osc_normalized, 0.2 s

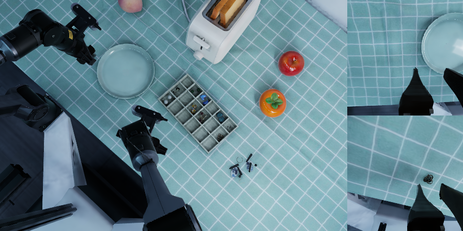R 126 -12 40, -1 -2 -100, 34 -94 2, 35. L 214 289 122, 23 -1 -97, -4 -100 0, 49. Camera 113 -146 1030, 14 13 -98, 66 -75 -1

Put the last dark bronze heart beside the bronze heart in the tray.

[0.036, 0.012, -0.039, 0.000, 0.000, 0.000, 0.28, 0.000, 0.000, 0.000, 0.000, 0.000, 0.000, 0.00]
